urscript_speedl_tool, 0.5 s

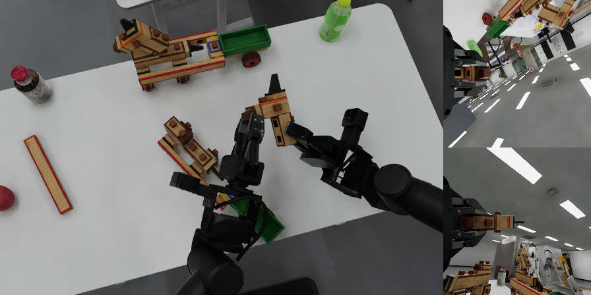R 133 806 269, -81 -48 33, -42 87 24, 31. L 59 768 274, 22 -16 96, 42 -88 -24, 31. Camera 1045, 0 96 28, 100 0 0

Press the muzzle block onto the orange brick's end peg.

speedl(in_tool([0.013, -0.004, -0.020, -0.09, 0.03, 0.05]), a=5) # right
rq_move(255) # right
speedl(in_tool([-0.001, -0.001, 0.000, 0.00, 0.00, 0.00]), a=5) # left
rq_move(255) # left
